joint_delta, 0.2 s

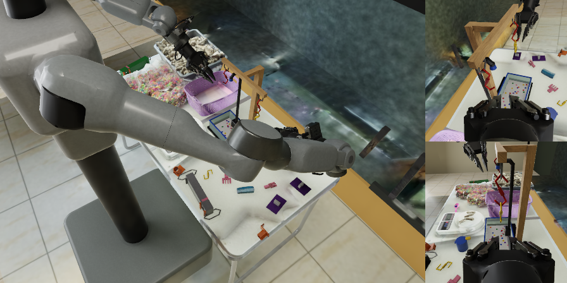R joints 2 49 -69 32 68 30 -81, 559 -215 236, 2 87 -49, 100 -2 0, 19. L joints -8 -33 65 -99 -50 18 19, 507 79 297, 35 -66 -66, -92 -37 -12, 18. Camera -15 -706 1059, 35 53 -77, 83 -55 0

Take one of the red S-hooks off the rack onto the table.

R500500500500500500500499 L476516514553607362580501
